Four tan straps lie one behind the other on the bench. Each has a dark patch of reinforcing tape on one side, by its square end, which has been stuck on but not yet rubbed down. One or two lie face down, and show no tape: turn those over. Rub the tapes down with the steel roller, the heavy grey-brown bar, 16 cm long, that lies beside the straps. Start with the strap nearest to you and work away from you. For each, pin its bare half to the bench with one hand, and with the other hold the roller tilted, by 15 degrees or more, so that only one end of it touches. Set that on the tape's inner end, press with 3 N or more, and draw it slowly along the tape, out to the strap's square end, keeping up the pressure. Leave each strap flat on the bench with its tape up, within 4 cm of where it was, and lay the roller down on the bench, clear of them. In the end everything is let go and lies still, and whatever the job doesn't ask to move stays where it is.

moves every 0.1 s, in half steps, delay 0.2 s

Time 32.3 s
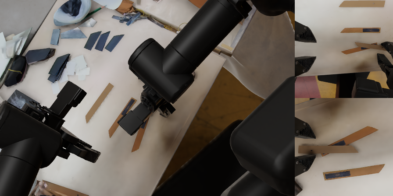C578 R507800311500600499427501568037e557689346 L468771275545588486573455449031e443672216

R500508500
R500500500
hold
R500498500
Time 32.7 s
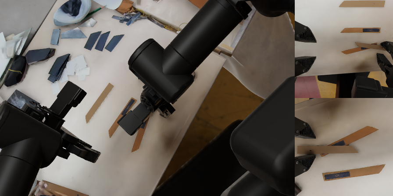C578 R507800311500600499427501568037e557689346 L468771275545588486573455449031e443672216

hold
R500498500500500500484
R500498500500500500484
R501498501500500500488
hold
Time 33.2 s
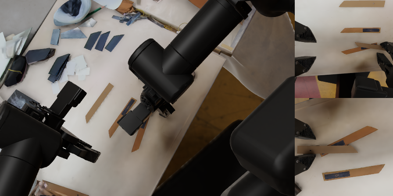C578 R507800311500600499427501568029e557689346 L468771275545588486573455449031e443672216

hold
hold
hold
R500500500500500500489
R500500500500500500489
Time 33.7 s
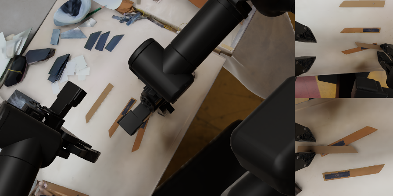C578 R507800311500600499427501568022e557689346 L468771275545588486573455449031e443672216

R500496500500500500492
R500492500500500500495
R499486499503498506495
R499482496506498508495
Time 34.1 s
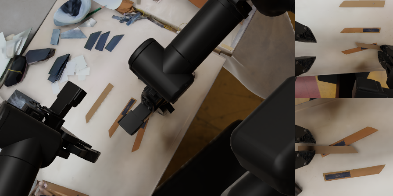C578 R508800311501600499427501568016e558689347 L468771275545588486573455449031e443672216

R505488489510496515505
R507494484512492522500
R515498476513492524500 L511504505501496496500
R514498477516492527500 L520508511500494492500
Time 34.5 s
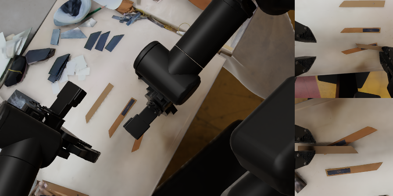C578 R508797310489599507425487565016e561692348 L468771275545588486573455449031e443672216

R516502471513490527500 L539518521500488483500
R517502474513490524500 L554526530500482477500
R515504481507496513500e503510497 L536520518498488484500
R514504483507496513500e499504496 L537520519498490484496
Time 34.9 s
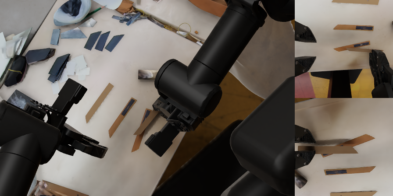C578 R509796308468593519427463557016e566699349 L475774279555583490572447455031e443675218

R503496491515492522500 L551522530500484477500
R511504483510494515500 L546522522498486482500
R514506483509494514500 L543526519500488483500e506542506
R511500483512494520500 L554528524501486482500e510548507
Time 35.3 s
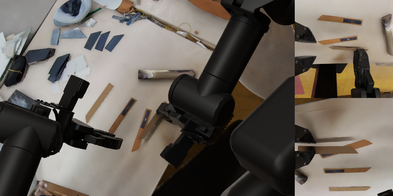C578 R511796305457587524430451552016e567703348 L484778283566575495569438462028e444682222

R514504483510494515500 L550528517498488484500
R514506486506496511500e506518491 L538526509498494490500
R507502490506496511500e504514493 L533524506500496494500
R505502489507496510500 L531524502
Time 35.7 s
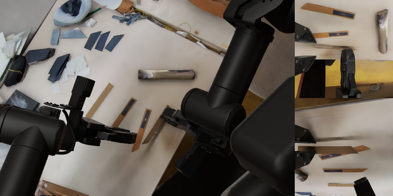C578 R512795304446579529435439545016e570709346 L493783288573568501565431467028e445688224

R505502489506496508500 L526518502500498497500
R504502490503498506500 L521514504
R503500494 L514510503500498497500
R503500494501498504500 L513508501
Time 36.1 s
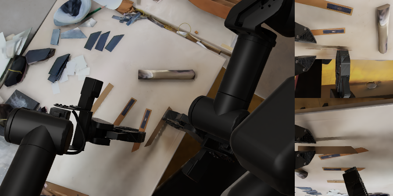C578 R513795302441574531438433541016e571711344 L497787288574567501564430468028e446691225

R501500496 L510508498
R503502494 L511508500
R500500497501500504500 L510506501
R500500497 L510506501
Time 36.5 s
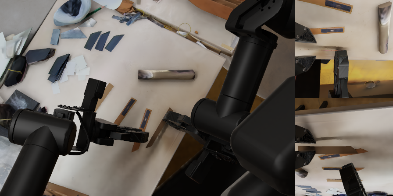C578 R513795302439573531439432539016e571712344 L500789288575567502564430468028e447693226

R501502496500500503500 L508508500
Re511514497 L508506500
Re510512496 L504504499
hold
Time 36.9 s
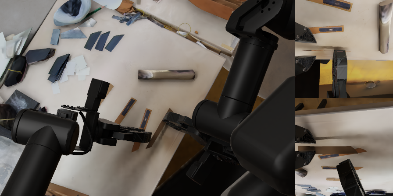C578 R513795302437571532440430539016e572713344 L501790289575566502564430468028e447694226

hold
hold
hold
hold
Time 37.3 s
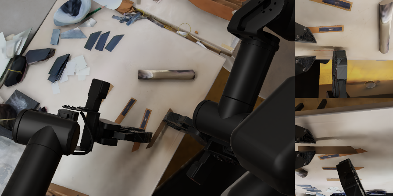C578 R513795301437571532440430539016e573714343 L501790289575566502563430468028e447694226

hold
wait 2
L504504501500500500495
L510508501500500500495
L521514501500500500494
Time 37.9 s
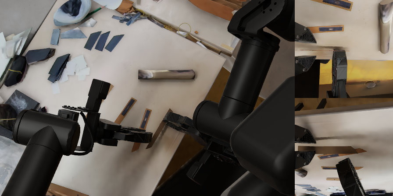C578 R513795301437571532440430539016e573714343 L502790289575566502564430468027e447695226

L527520501
L524516498
L518512498
L511506500500500500479
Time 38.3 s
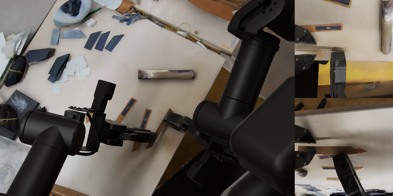C578 R513795301437571532440430539016e573714343 L506794289575567502564430468021e448696227

L506502500499500499479
L503498500499500499487
hold
hold
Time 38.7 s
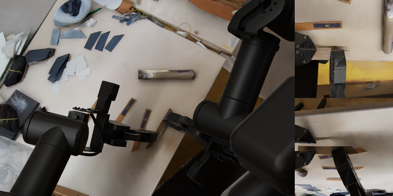C578 R513795301437571532440430539016e573714343 L507794289575566502563429469001e448697227

hold
R501500499501498501514
R501500499501498501512
R504498499500500500508
R507496498
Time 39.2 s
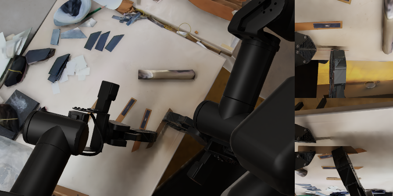C578 R513795301436570532441429538025e573714344 L507794289575566502563429469001e448697228

R516486504 L500500500504502504499
R526480508497500497500 L500500500507502510499
R530468523489504495500 L500498497513500518499
R530456540483508492500 L500494494517500525499
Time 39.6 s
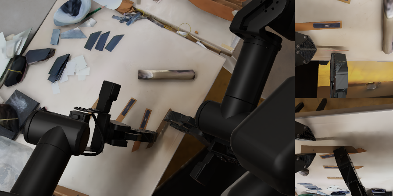C578 R517793301437572531440431539026e576712347 L507795289572569503566433466001e448696226

R522448555479510490500 L506492491516500527499
R517448561476510491500 L507492493517502528499
R504460548486508497500 L506492494512502517499
R498470542483510495500 L504492493513502518499e502504469
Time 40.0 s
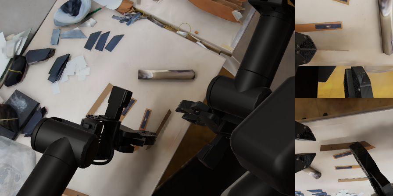C578 R524785309446582521437445554026e585701356 L506795288556582513578453459001e447694219

R503476537473510488500e552426536 L500496494517500528499e504506462
R490472548474512489500 L511494488519502529499
R487482540474514489500 L511494488519502529499
R484486537474514489500 L510496490519502529499
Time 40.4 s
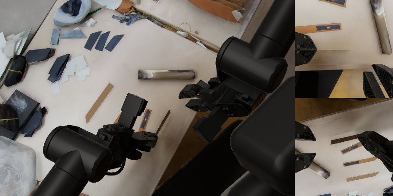C578 R525781315455589508436462567026e595688364 L506794287539589523585474454001e448695213

R485490536473514488500 L510500487517502528499
R484490537473514488500 L511502483517502528499
R484492537473514488500 L511504483519502529499
R484492537473514488500 L514504483517502528499
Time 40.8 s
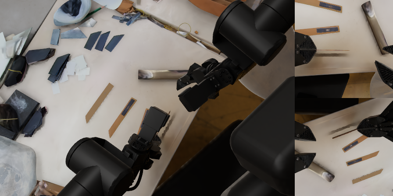C578 R523779319465593491440485578026e601681366 L506793287518591537588502452001e449697210

R485492536473514488500e517498500 L515504484516502529499
R485494536473514488500e511502500 L514504486516502529499e523548497
R488496533471514486500 L515506484517502528499e527552492
R489496531471514486500 L515506484516502527499
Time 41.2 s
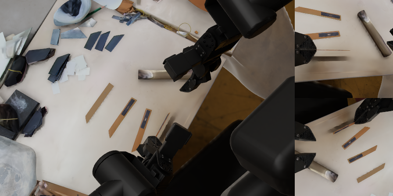C578 R521778324473592473447509584026e604678367 L505793286496587550583531454001e452703209

R486496531471514486500 L517508483513502524499
R486496529471514486500 L514506488509502517499
R488496527477512489500 L510508487504502510499
R492500520484508490500 L506504494503500506499
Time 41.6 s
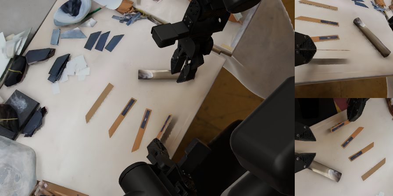C578 R519777328479588457455531584026e603679366 L506793284482579559576549458001e456711209

R493500513486506492500 L504504493
R495502511487506493500 L503504497
R496502513489506495500
R499502510487506493500
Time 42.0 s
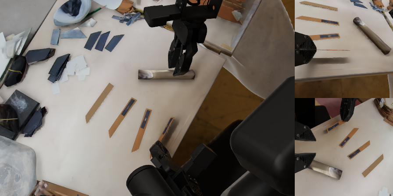C578 R517776331482582446463545581026e599679366 L507794283479577560574553459001e457713210

R500504508493504496500
R500504508496502496500
R500502506491502494500
R499504507496502496500e494512497
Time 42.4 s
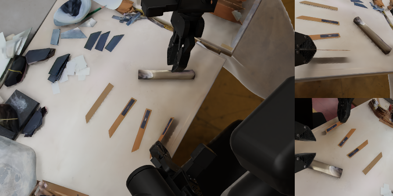C578 R517775332483578440467552578026e598680366 L507794283479577560574553458001e457713210

R500506506
hold
hold
hold
